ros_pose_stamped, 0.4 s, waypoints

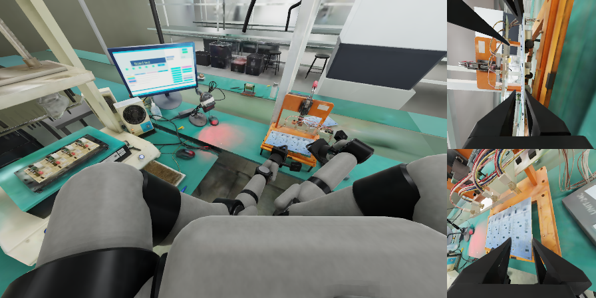R 537 -355 118, 79 4 -61, -41 -71 -58, 39. L 567 -248 93, 76 -65 0, -6 -7 -100, 17. Base. Camera 63 59 606, 70 1 -72, 1 -100 0
right_pose: {position: {x: 0.5369, y: -0.3551, z: 0.1185}, orientation: {x: -0.833, y: 0.334, z: -0.401, w: 0.185}}
right_gripper: {position: 0.0388}
left_pose: {position: {x: 0.5673, y: -0.2482, z: 0.0929}, orientation: {x: -0.326, y: 0.629, z: -0.655, w: 0.264}}
left_gripper: {position: 0.0166}
base: {forward: 0.0000, left: 0.0000, turn_left: 0.000}

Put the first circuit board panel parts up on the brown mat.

right_pose: {position: {x: 0.5378, y: -0.3538, z: 0.1180}, orientation: {x: -0.833, y: 0.334, z: -0.401, w: 0.186}}
right_gripper: {position: 0.0384}
left_pose: {position: {x: 0.5660, y: -0.2536, z: 0.0892}, orientation: {x: -0.328, y: 0.626, z: -0.659, w: 0.257}}
left_gripper: {position: 0.0000}
